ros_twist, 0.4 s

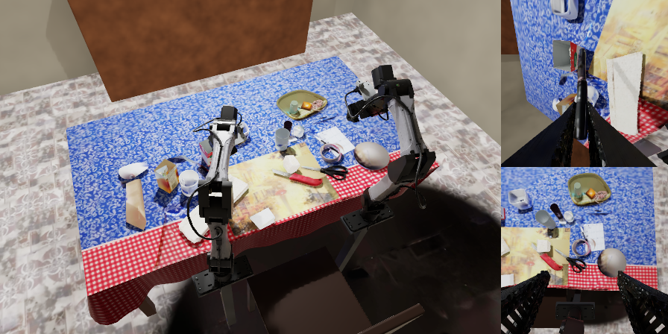R 271 -355 324, 48 1 -88, 0 -100 -1, 94. L 379 174 232, 44 7 -90, -86 -26 -44, 17. Camera -420 383 1233, 55 -23 -80, -39 -92 0

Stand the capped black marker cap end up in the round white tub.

right_twist: {linear: {x: 0.000, y: 0.000, z: 0.000}, angular: {x: 0.00, y: 0.00, z: 0.00}}
right_gripper: {position: 0.094}
left_twist: {linear: {x: -0.018, y: 0.107, z: 0.039}, angular: {x: 0.28, y: 0.12, z: 0.08}}
left_gripper: {position: 0.012}
